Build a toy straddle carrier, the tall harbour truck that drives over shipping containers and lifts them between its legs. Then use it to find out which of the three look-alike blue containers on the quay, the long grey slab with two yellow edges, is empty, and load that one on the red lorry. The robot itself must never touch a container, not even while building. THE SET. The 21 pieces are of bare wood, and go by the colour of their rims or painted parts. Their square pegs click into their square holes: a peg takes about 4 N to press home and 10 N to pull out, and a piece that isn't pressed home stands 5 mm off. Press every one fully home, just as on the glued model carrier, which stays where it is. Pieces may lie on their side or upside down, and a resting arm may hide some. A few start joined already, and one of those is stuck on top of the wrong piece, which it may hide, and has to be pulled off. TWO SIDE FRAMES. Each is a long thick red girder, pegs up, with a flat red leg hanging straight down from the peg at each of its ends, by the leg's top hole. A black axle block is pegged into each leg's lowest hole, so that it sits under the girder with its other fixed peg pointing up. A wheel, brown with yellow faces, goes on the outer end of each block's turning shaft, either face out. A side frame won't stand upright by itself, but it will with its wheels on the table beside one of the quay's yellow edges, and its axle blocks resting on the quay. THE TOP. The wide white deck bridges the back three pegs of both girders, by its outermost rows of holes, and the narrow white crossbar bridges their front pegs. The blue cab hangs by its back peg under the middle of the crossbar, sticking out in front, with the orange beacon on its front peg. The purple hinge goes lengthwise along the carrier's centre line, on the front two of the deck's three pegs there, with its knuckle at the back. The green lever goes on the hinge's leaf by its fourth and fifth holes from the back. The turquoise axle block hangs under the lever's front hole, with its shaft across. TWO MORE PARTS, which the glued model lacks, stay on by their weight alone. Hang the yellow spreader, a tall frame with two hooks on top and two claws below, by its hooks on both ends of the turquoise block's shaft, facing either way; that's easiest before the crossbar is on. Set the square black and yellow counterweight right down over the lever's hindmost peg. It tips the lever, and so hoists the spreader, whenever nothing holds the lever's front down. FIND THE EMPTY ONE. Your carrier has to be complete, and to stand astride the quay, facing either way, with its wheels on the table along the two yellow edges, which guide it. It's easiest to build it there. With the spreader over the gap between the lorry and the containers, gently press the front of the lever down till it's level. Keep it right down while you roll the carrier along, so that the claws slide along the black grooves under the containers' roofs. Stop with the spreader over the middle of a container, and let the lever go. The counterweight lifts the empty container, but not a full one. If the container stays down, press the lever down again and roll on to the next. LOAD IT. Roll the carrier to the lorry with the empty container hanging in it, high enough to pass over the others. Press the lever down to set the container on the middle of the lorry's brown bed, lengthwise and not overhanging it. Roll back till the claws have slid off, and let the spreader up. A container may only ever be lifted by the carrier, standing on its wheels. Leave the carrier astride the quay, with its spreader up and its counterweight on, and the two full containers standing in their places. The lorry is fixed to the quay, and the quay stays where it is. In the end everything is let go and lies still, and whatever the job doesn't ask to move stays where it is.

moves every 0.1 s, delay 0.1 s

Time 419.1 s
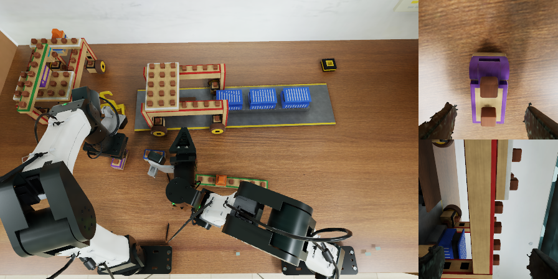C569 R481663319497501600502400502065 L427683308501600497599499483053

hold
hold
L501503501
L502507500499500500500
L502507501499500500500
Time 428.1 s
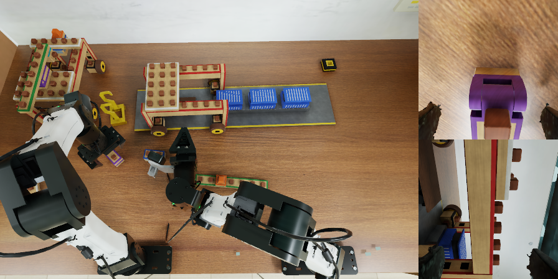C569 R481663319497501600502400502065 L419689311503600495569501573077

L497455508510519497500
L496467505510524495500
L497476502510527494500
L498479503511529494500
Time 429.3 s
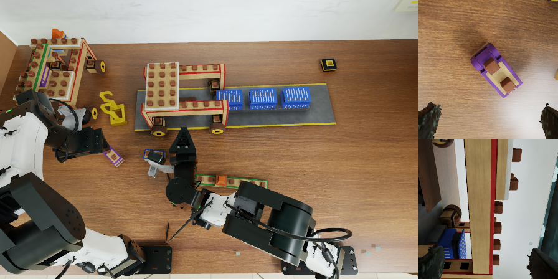C569 R481663319497501600502400502065 L415672308519598511598480508077

L504498498521539499500
L503499498522538500500
L504500499523537501500
L504501498522534501500
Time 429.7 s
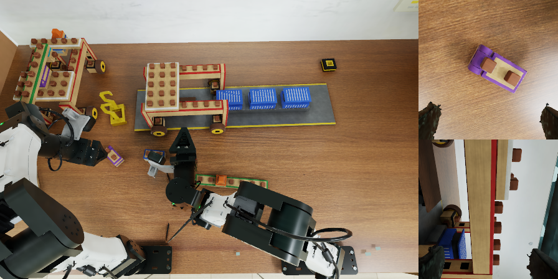C569 R481663319497501600502400502065 L414674306526594521593482468077

L506502499521531501500
L506502501521529502500
L508507502519525501500
L509512503516522501500
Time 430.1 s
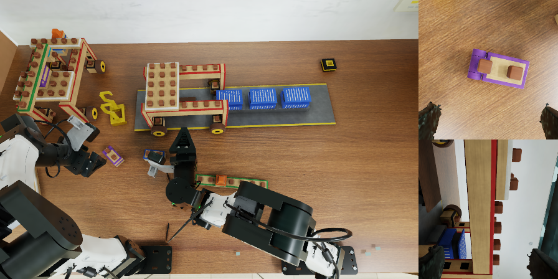C569 R481663319497501600502400502065 L414677305530591528582490444077

L513515506512516499500
L515518508508511498500
L514514506505506496500
L514511502502504495500
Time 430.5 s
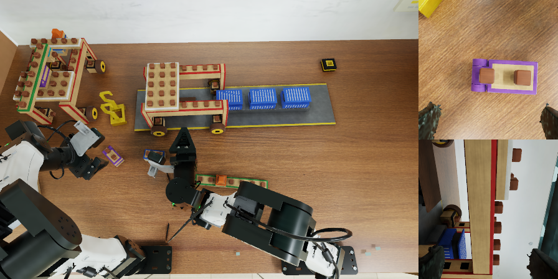C569 R481663319497501600502400502065 L414681307531589534574500433077

L512506501502503495500
L510504502502503496500
L510504502502503496500
L509504502502503496500
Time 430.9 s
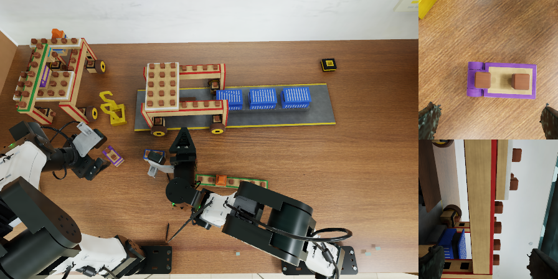C569 R481663319497501600502400502065 L415682307532589534574499433077

L508504501501502497500
L505502501
L503500501
hold
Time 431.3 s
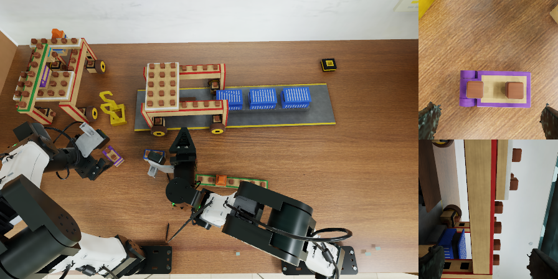C569 R481663319497501600502400502065 L417683307535587534573498431077

hold
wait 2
L502506498
L505511497499499499500
L506512496
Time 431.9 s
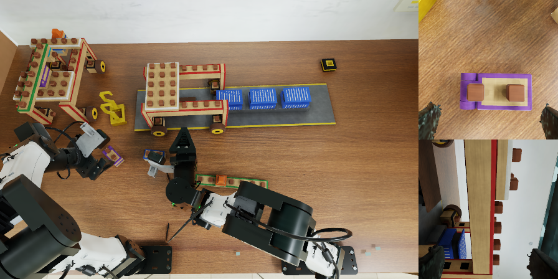C569 R481663319497501600502400502065 L418684308535587535572499431077

L506510498499499500500
L505510501
L506512503
L505513505498497499500
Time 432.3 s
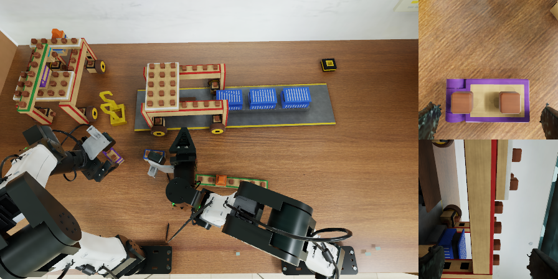C569 R481663319497501600502400502065 L420688308535587535571500430077

L505514505498497499500
L503511505498497500500
L502508505499497500500
L500504503499497500500
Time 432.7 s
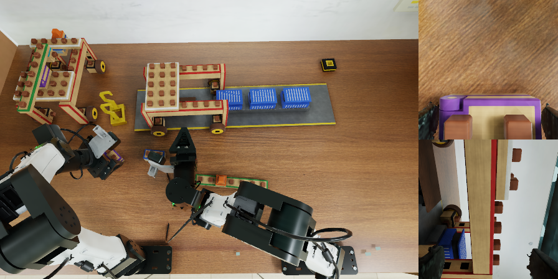C569 R481663319497501600502400502065 L421692310535587536571501429077

L499503500498496500500
L499501499498497500500
L499501498498497500500
L498501498498497500500
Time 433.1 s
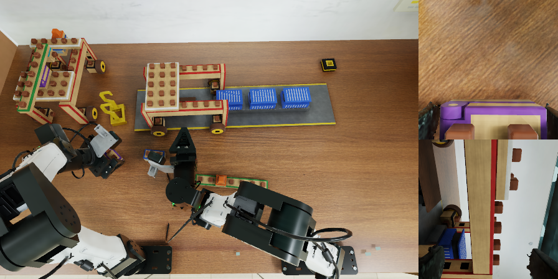C569 R481663319497501600502400502065 L422692311535587536571501430077

L498501498498497500500
L498500499
L498500499
hold
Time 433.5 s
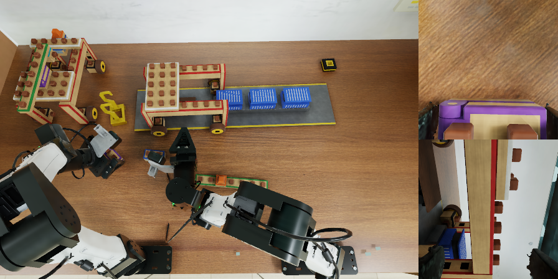C569 R481663319497501600502400502065 L422693311534587536573500431077

hold
L499500500500500500460
L500499500500500500460
L500499500500500500460
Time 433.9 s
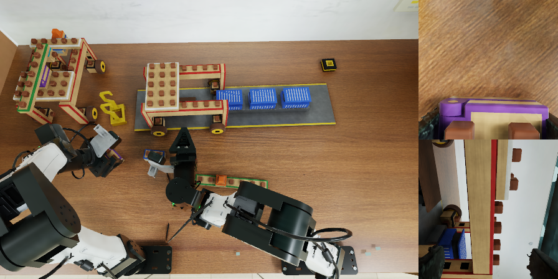C569 R481663319497501600502400502065 L421693311534587535573500432062

L500499500500500500460
L500499500500501500460
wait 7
L499499502
L499499502
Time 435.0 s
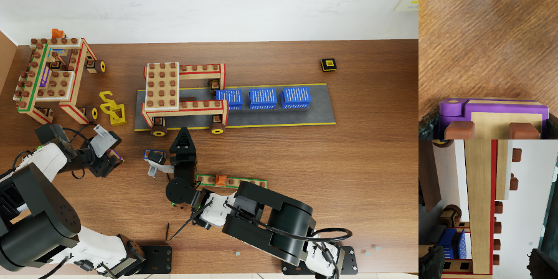C569 R481663319497501600502400502065 L421693310534587535573499432063

L499499502
L499499502
L499499502
L499499502
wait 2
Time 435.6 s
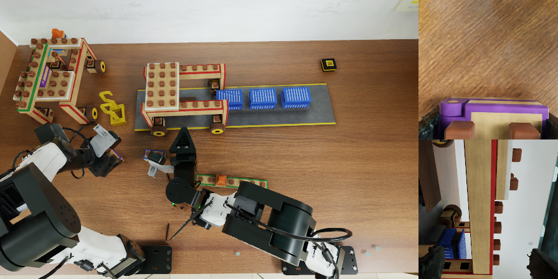C569 R481663319497501600502400502065 L421693311534587535573500431063

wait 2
L499481504502500501490
L498461508503500502490
L504447515502498504490
L511438522502496506490
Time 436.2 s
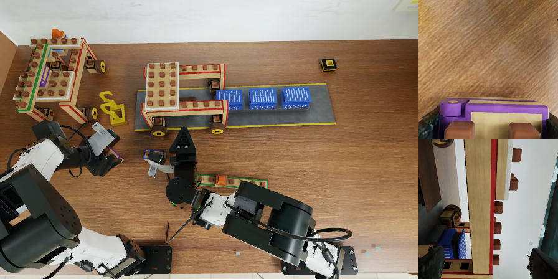C569 R481663319497501600502400502065 L422688311535588533572497431063

L520436525500493506490
L523438524497489505490
L524441526496485505490
L525444527496482505490
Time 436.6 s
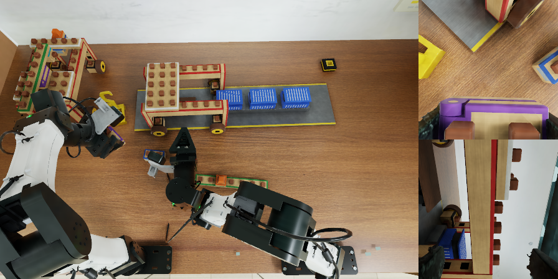C569 R481663319497501600502400502065 L430669319531590530572498431063

L523448527497480505490
L521452526498478505490
L521459527499476504490
L522467529500475502490
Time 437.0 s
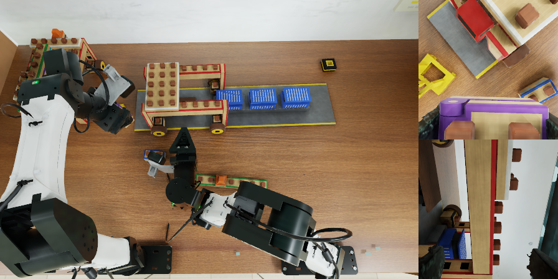C569 R481663319497501600502400502065 L440650328522592532580501440063

L526474532501472501490
L530476534502469500490
L532483535504466498490
L531489536506464496490
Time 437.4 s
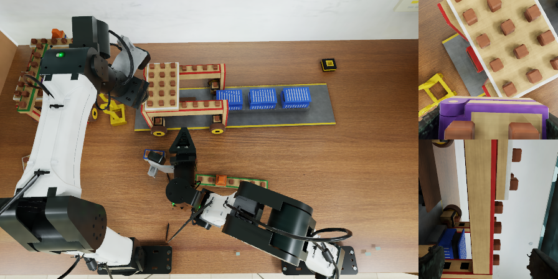C569 R481663319497501600502400502065 L453640339514591538590504457063

L525496534507465495490
L521499532508466495490
L515508525506470495490
L512516520505473495490
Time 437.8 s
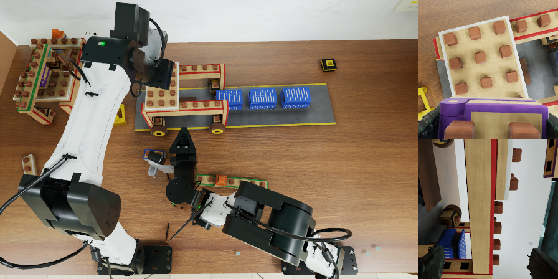C569 R481663319497501600502400502065 L465640350507588547598501482063

L503516511504480497490
L497519501502486498490
L493522497499490501490
L493518497498493501490
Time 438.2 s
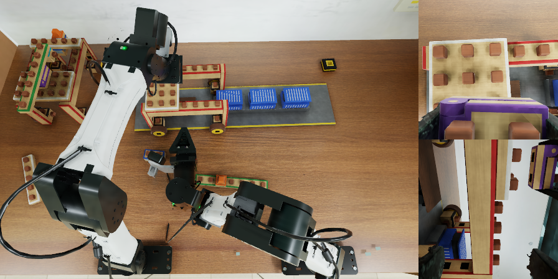C569 R481663319497501600502400502065 L469644355503585552600498497063

L494508498499494501490
L495506498499495501490
L495506498499496502490
L495506498499496502490
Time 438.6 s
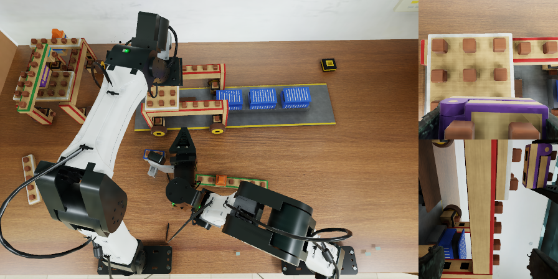C569 R481663319497501600502400502065 L468646355503586552600497500063

L495506498499496502490
L496506498499496502490
L497506498499497502490
L498506498
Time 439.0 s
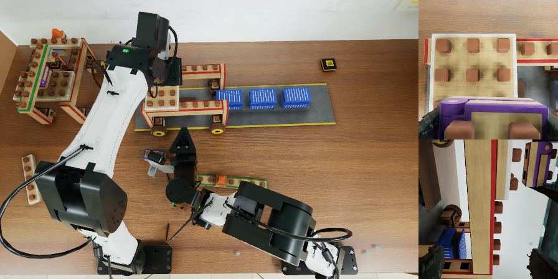C569 R481663319497501600502400502065 L468646355500586551600499502063

L499504499
hold
hold
hold
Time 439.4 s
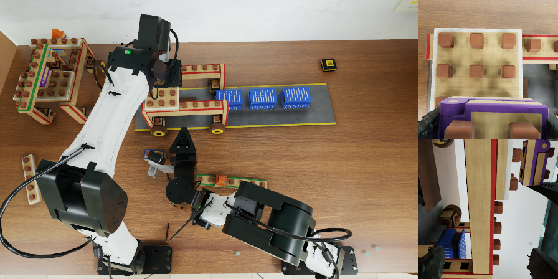C569 R481663319497501600502400502065 L467647354499586551600500503063

hold
L501501502501500499490
L501501504501499498490
L501503503
L501503502
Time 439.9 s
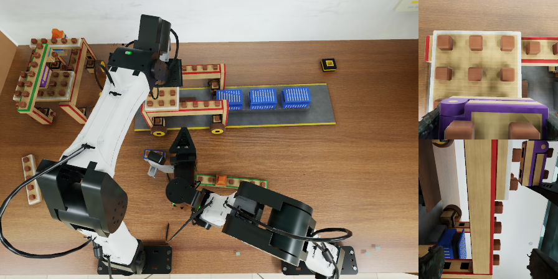C569 R481663319497501600502400502065 L467647355499586552600499504063

L500505501
L500506500498500500490
L500505500
L500504500
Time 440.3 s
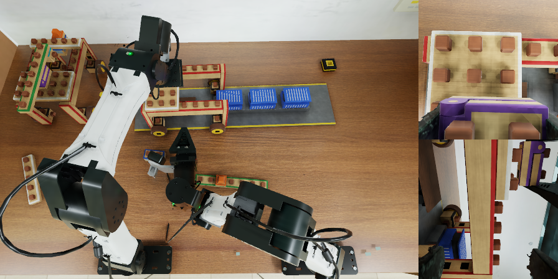C569 R481663319497501600502400502065 L467649355499586552600499504063

hold
hold
hold
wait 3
L500501500
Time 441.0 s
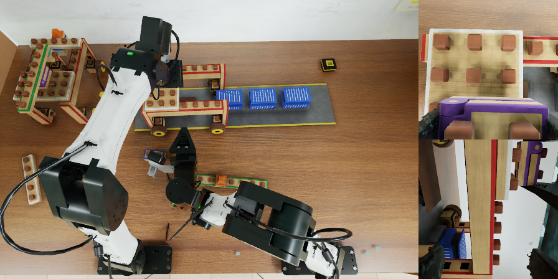C569 R481663319497501600502400502065 L467649355499586551600499504063

L500502500499500500490
L500503500
L500503501
L500502501
L500502501499500500490
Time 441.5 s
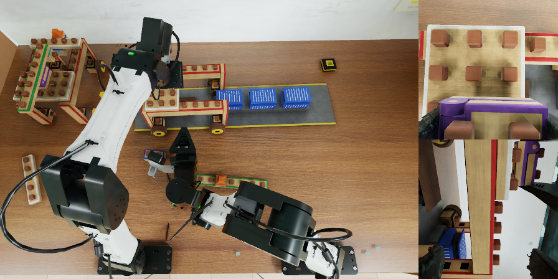C569 R481663319497501600502400502065 L467651355498587550600499504063

L500502501
L500502502
L500499502
L500500502
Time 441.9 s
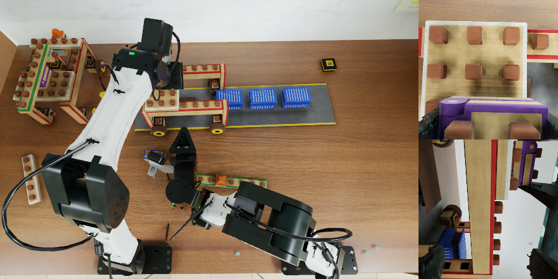C569 R481663319497501600502400502065 L467652355498587549600500504063

L500501502
L500502502
L500502502499500500490
L500503502
L500504503
L500505502
L500506502
L500507502498500500490
L500507502
L500507502
L500507502
L500507502
L500507501
L500506499
hold
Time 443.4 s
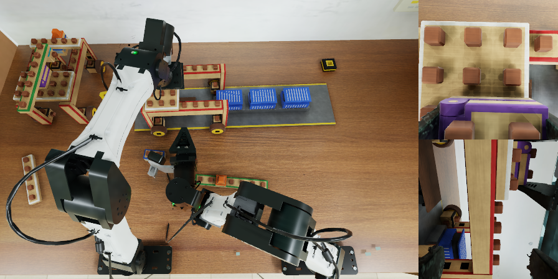C569 R481663319497501600502400502065 L467653356498588548600500505063

hold
L500510497497500500490
L500519495495500501490
L500531490491501501490
L499543486487501502490
L499557478482501502490
L499568472477501502490
L498578465473502503490
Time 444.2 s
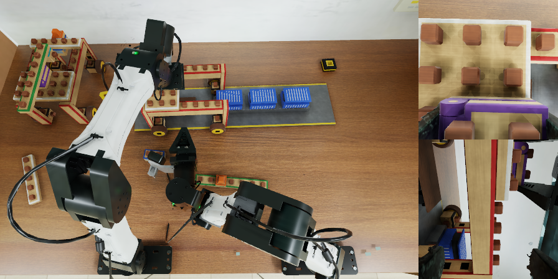C569 R481663319497501600502400502065 L468654356498588547600500505063

L498589459469502503490
L498585459470502503490
L498581460471502503490
L497581460471502503490
L497581460471502503490
L498581460471502503490
L498581460471502503490
L498563470478501502490
L499545480485501501490
L500529487490501501490
L500518493495501501490
L500510497498500501490
L500498501502500500490
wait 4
L500500500500500500508
hold
L500499500500500500514
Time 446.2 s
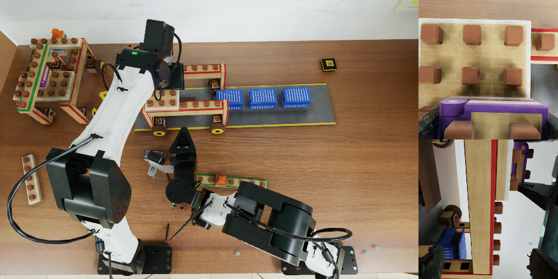C569 R481663319497501600502400502065 L468654356498588547600500505063

L500500500500500500507
L500497501
L500496502
L500496502
